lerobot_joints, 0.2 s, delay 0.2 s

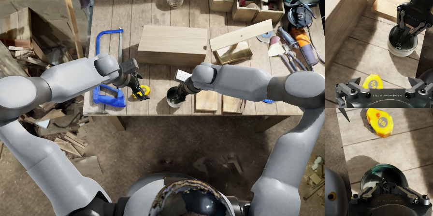R joints 33 66 -100 90 81 -33 -16, 484 -18 30, 9 33 -94, 97 -26 0, 12. L joints 130 53 -61 -95 -87 19 26, 498 110 100, 12 -44 -89, -94 -33 4, 101. Camera 67 42 1169, 30 0 -95, 0 -100 0
{"right_j1.pos": 32.5, "right_j2.pos": 66.3, "right_j3.pos": -99.8, "right_j4.pos": 90.2, "right_j5.pos": 81.1, "right_j6.pos": -32.9, "right_j7.pos": -15.8, "right_grip.pos": 11, "left_j1.pos": 129.6, "left_j2.pos": 53.2, "left_j3.pos": -60.9, "left_j4.pos": -95.4, "left_j5.pos": -86.9, "left_j6.pos": 18.8, "left_j7.pos": 26.2, "left_grip.pos": 99}

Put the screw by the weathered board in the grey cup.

{"right_j1.pos": 38.9, "right_j2.pos": 62.4, "right_j3.pos": -99.8, "right_j4.pos": 94.8, "right_j5.pos": 81.3, "right_j6.pos": -35.2, "right_j7.pos": -19.0, "right_grip.pos": 12, "left_j1.pos": 129.6, "left_j2.pos": 53.2, "left_j3.pos": -60.9, "left_j4.pos": -95.4, "left_j5.pos": -86.9, "left_j6.pos": 18.8, "left_j7.pos": 26.2, "left_grip.pos": 100}
